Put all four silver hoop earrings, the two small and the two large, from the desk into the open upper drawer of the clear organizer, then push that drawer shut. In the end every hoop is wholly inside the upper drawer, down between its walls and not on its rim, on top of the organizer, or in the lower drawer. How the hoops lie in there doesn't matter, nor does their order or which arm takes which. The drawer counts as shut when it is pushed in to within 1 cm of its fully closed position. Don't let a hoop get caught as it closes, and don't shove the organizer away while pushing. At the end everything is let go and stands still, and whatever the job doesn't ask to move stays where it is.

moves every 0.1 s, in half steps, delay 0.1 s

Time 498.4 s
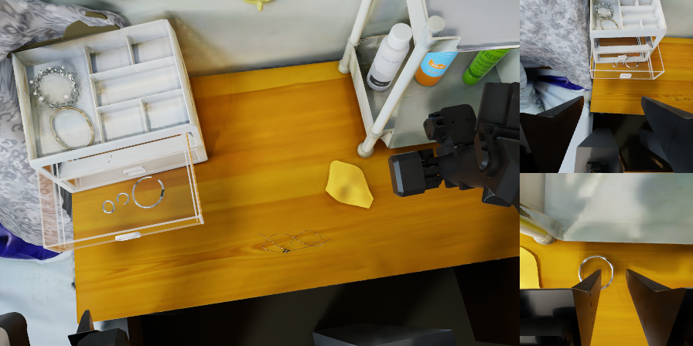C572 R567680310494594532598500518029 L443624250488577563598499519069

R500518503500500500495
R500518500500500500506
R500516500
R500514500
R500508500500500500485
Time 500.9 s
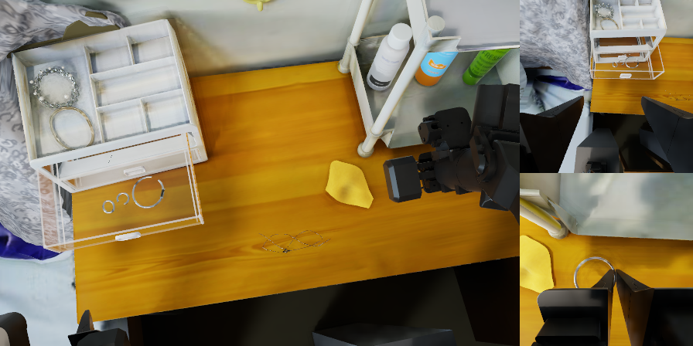C572 R562677305492595529598502521002 L443624250488577563598499519069

R430484370482486503499
R448492383485488503499
R470498421489492501499
R489500467
R498500493
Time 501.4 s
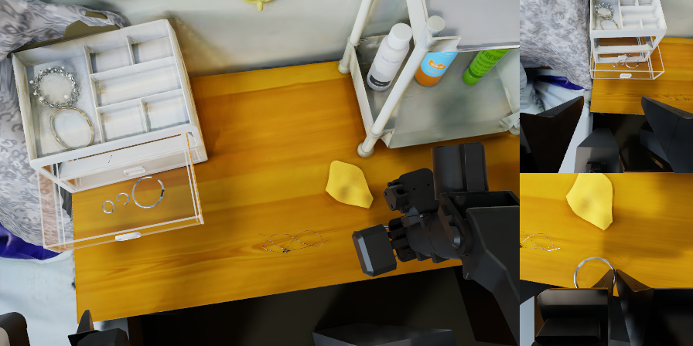C572 R549674280488598517595507530002 L443624250488577563598499519069

hold
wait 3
R492494509502500501499
R471478530506498502499
R437460557510496506499
R400442575514494512499
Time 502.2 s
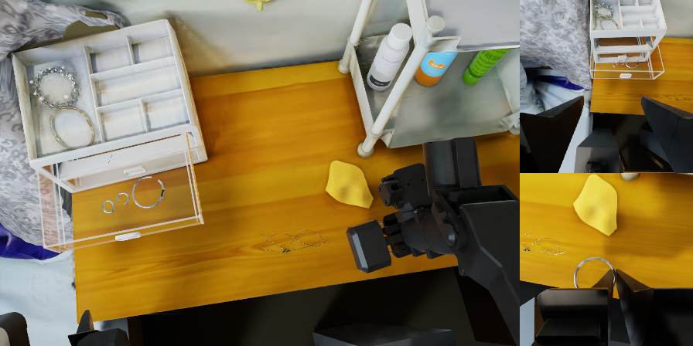C572 R547672281487598518595507531002 L443624250488577563598499519069

R364432580514494517499
R331424570513492522499
R305422551512490526499
R296424524508490528499
R303432501505490528499
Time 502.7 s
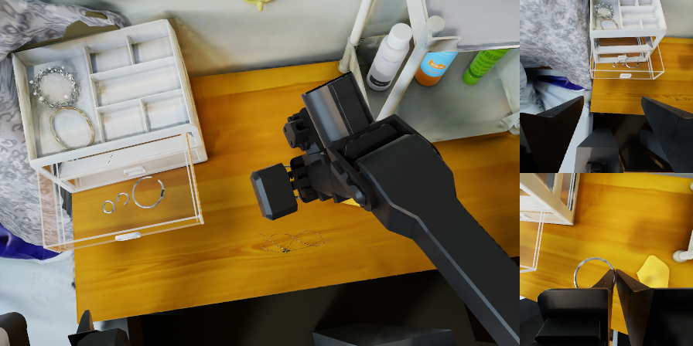C572 R512656299472592528591516538002 L443624250488577563598499519069

R324442480502490525499
R363456471499492520499
R416472478497494513499
R467490492
R494500500
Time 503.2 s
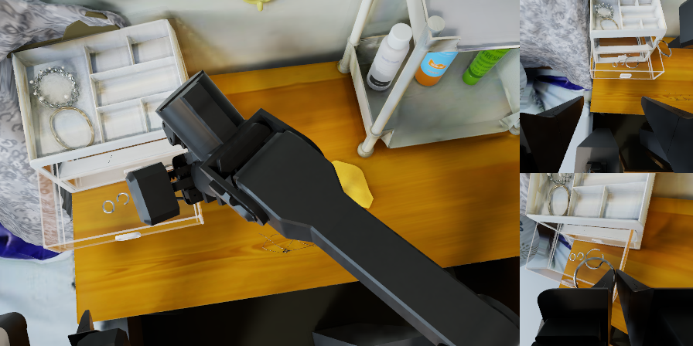C572 R473644296454585526584532544002 L443624250488577563598499519069

hold
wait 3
R494504500500500497499
R480510504499502492499
R462520507497504485499
R448532508497504476499
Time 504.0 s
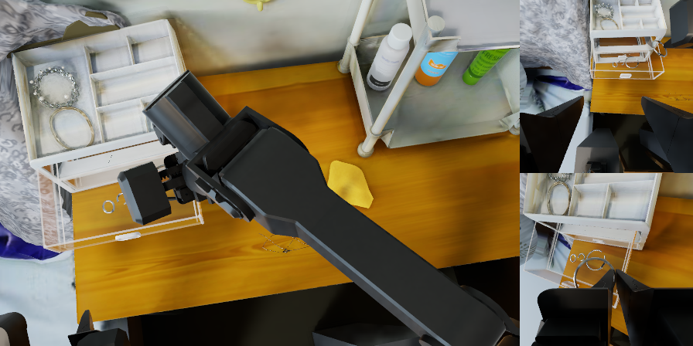C572 R470646296457587526585529544002 L443624250488577563598499519069

R439542506496504470499
R436550500499504470499
R439554494502504470499
R447552491502502473499
R461542490503502479499
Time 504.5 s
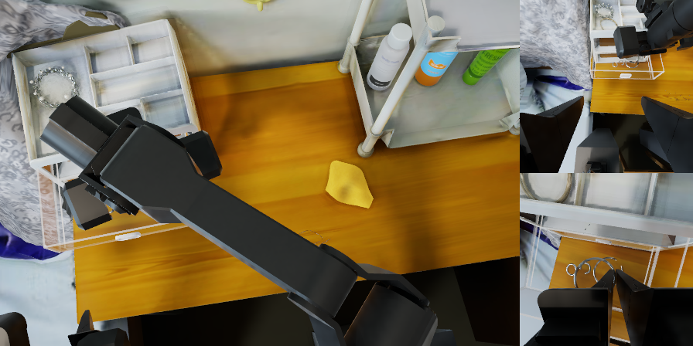C572 R455658296481595526591507542002 L443624250488577563598499519069

R478526494503502487499
R491510498
hold
hold
hold
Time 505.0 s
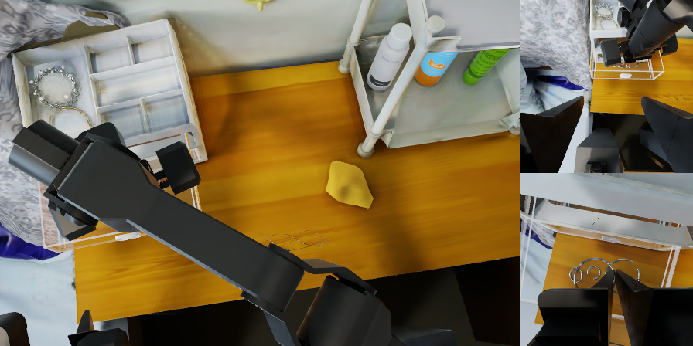C572 R452663295489596527591499541002 L443624250488577563598499519069

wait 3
R500498500500500500532
R500496500500498500532
R500498500500500500526
hold
hold
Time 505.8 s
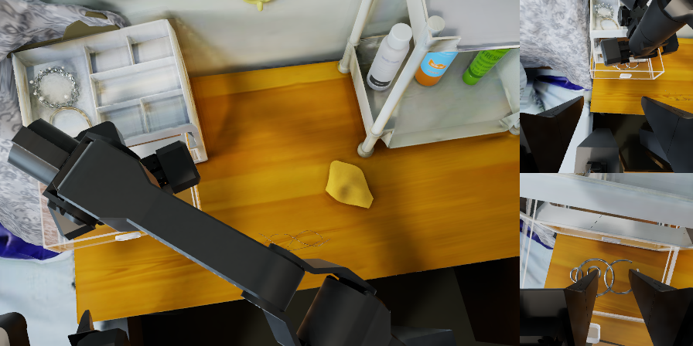C572 R452662295489595528591499541035 L443624250488577563598499519069

hold
hold
R503494503497500503500
R513476509495500515500
R528454516495500527500
R540436518497500537500
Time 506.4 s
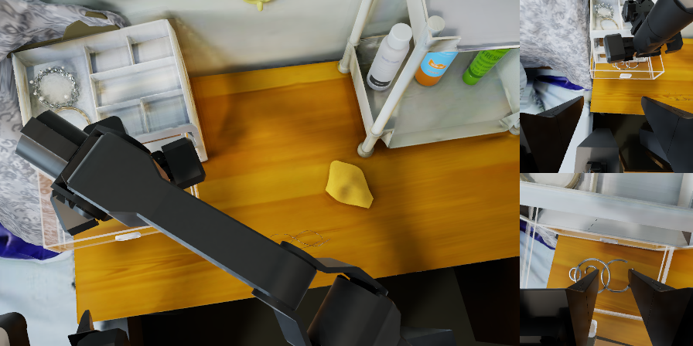C572 R453659296483595526591505540034 L443624250488577563598499519069

R548430515497498543500
R556428509500494543500
R556436503503494539500
R545450497504494532500
R528470495504496520500
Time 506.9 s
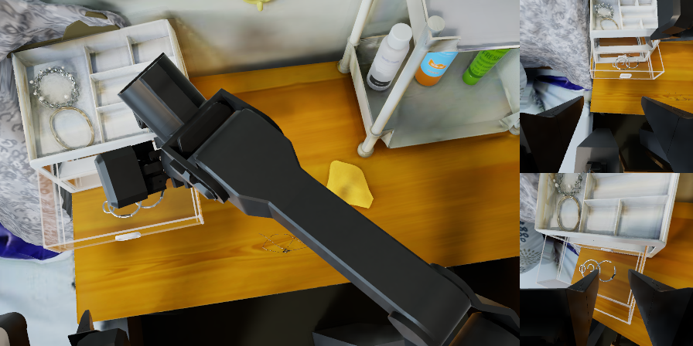C572 R464643300453585525584534542034 L443624250488577563598499519069

R513490498502498507500
hold
hold
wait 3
R517496496504502495500
R563492491512506484500
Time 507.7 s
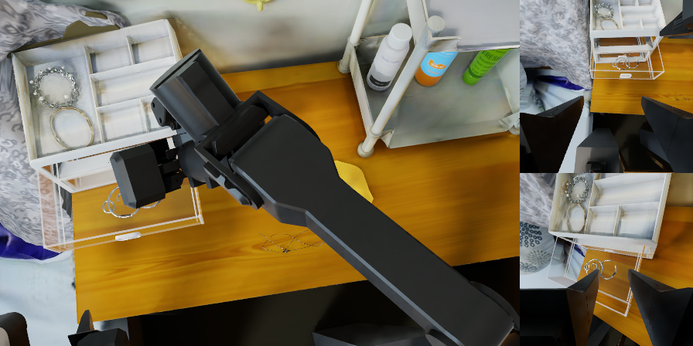C572 R468639299446580525580541543034 L443624250488577563598499519069

R616486482521512470500
R655484471526516461500
R665486463525516459500
R648492464521512460500
R599498475514508472500
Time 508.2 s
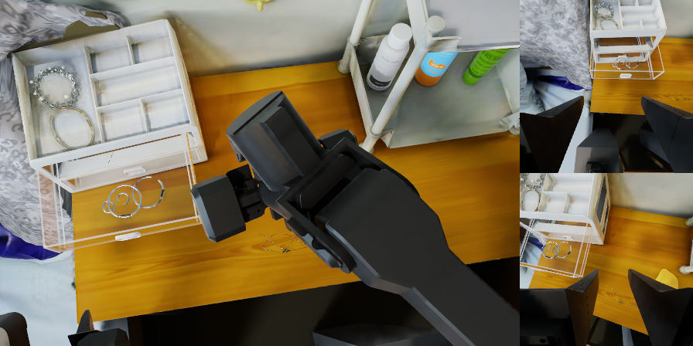C572 R496635293468585542590513541034 L443624250488577563598499519069

R542500489505504488500
R508500497
hold
hold
hold
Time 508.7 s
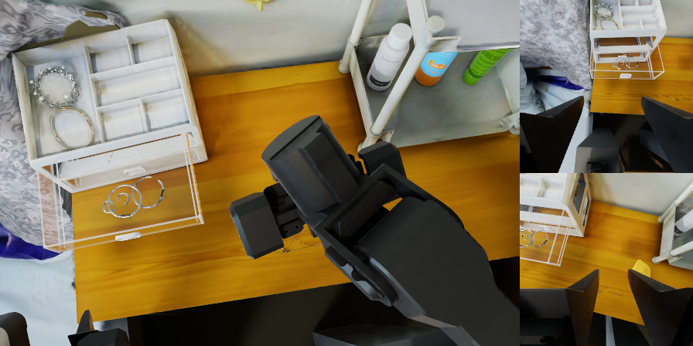C572 R508635290480585548592500538034 L443624250488577563598499519069

hold
L505508510
L514528533494498500500
L525558559489498498500
L531584574484496497500
L534608577480496496500
L531618564480498496500
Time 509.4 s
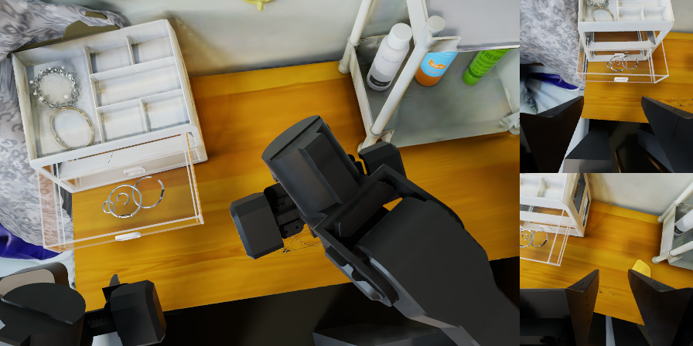C572 R509635290480585548592500538034 L447633260488580559598499521069

L525614548483496496500
L515596532486496498500
L510562516490498499500
L503526505
L500506500
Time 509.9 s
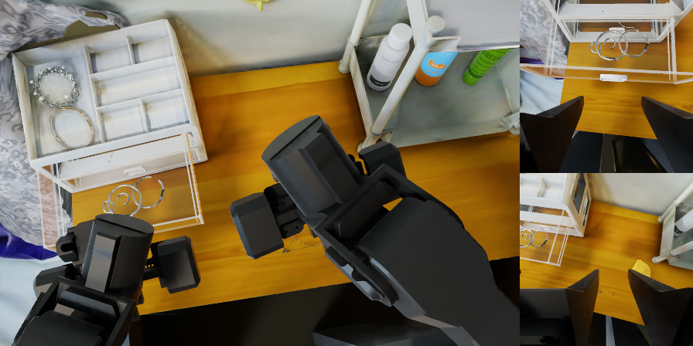C572 R509635290480585548592500538034 L453659271488589545597501524069

hold
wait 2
L498500511
L496500523
L495500530
L495500530
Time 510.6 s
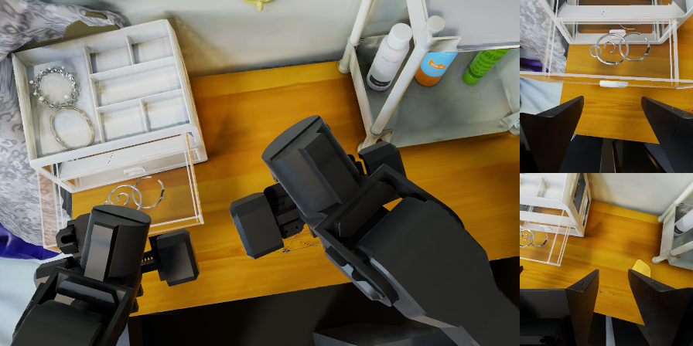C572 R509635290480585548592500538034 L452660273488589544597501524069

L494498529
L492498530
L494500522
L494500522
L496500526
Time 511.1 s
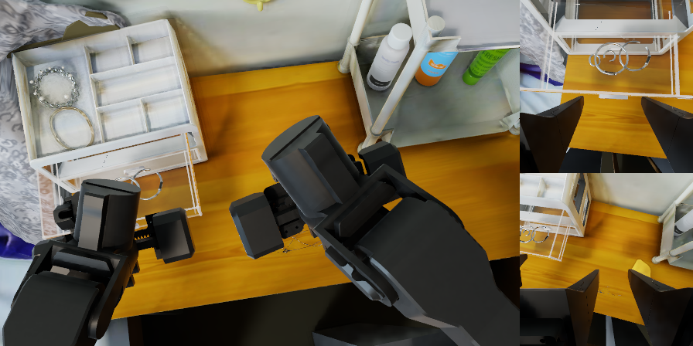C572 R509635290480585548592500538034 L450660280489589544597501524069

L492500530
L494498532
L495498530
L494498529
L494500522
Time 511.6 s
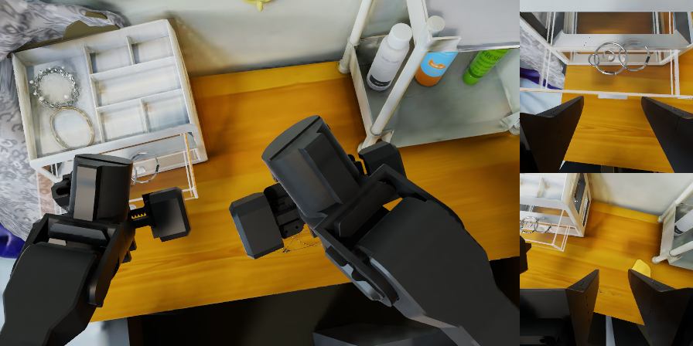C572 R509635290480585548592500538034 L449660287489589544597501524069

L496500523
L495500527
L492498530
L492498530
L495500524
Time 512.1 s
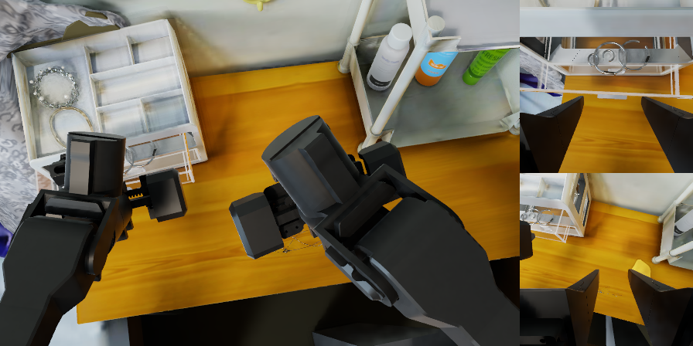C572 R509635290480585548592500538034 L447660293489589544597500524069

L495498524
L495500527
L495498530
L494498529
L495498524
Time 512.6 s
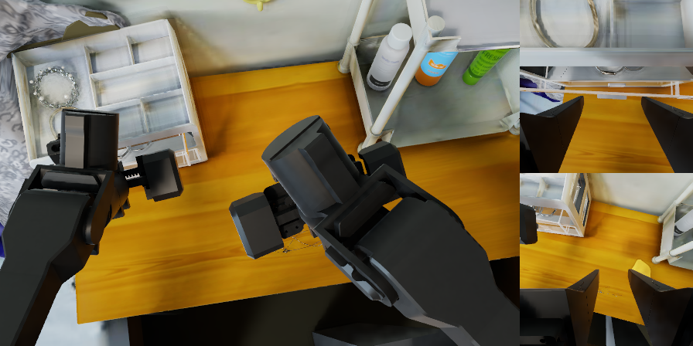C572 R509635290480585548592500538034 L446660299489589544597500524069

L496500520
L497500519
L497500513
L498500509
L498500506
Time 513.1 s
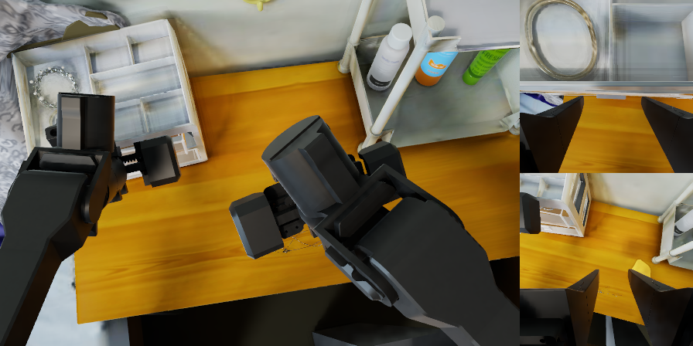C572 R509635290480585548592500538034 L445660304489589544597500524069

L499498504
hold
hold
L504498490502500501517
L507496480500500500517
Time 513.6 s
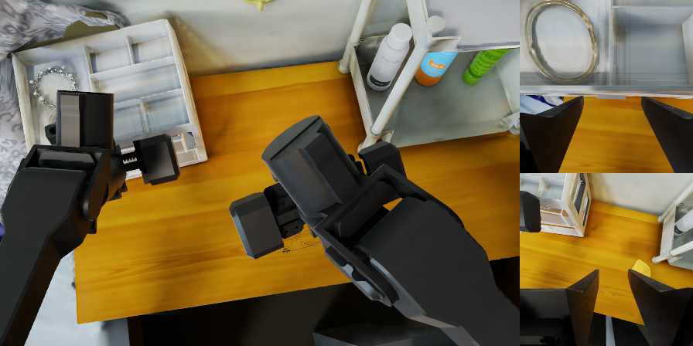C572 R509635290480585548592500538034 L445660304489589544597500524074

L507498474500500500507
L505494476
L506496478
L503498481
L503490481
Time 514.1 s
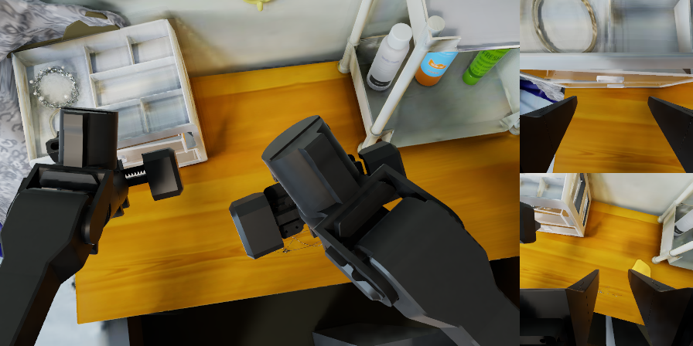C572 R509635290480585548592500538034 L446659299489589544597500523085

L503480484
L503474484
L503474484
L503474484
L503480487
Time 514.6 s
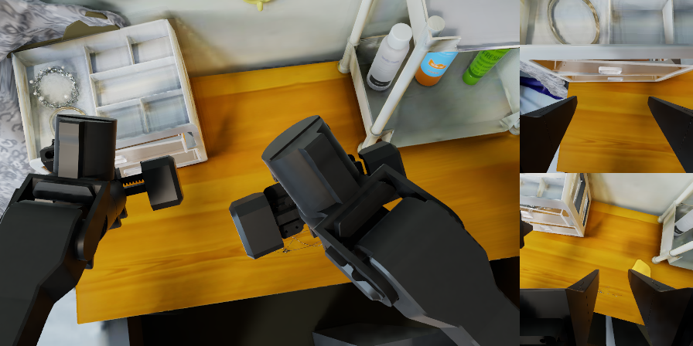C572 R509635290480585548592500538034 L447654295489589544597501523085

L501488493
L500496497
hold
hold
hold
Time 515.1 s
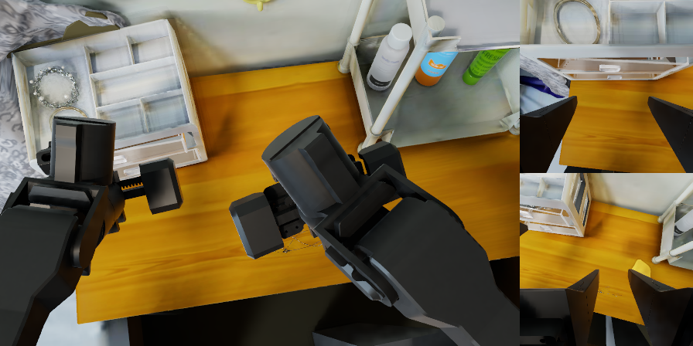C572 R509635290480585548592500538034 L447652294489589544597501523085

hold
hold
hold
hold
hold
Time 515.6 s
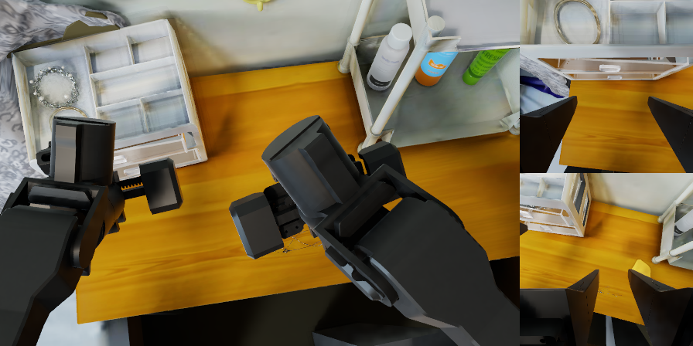C572 R509635290480585548592500538034 L447652294489589544597501523085

hold
hold
hold
hold
hold
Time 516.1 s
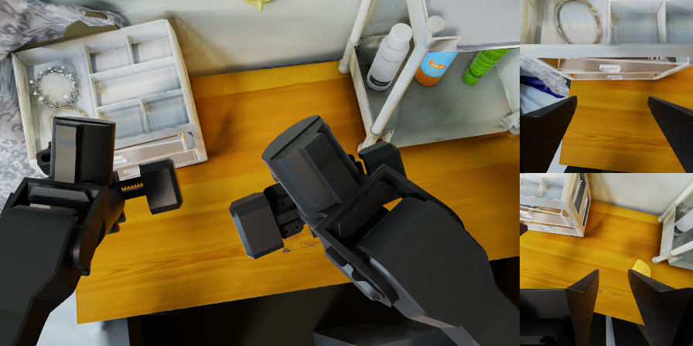C572 R509635290480585548592500538034 L447652294489589544597501523085

done
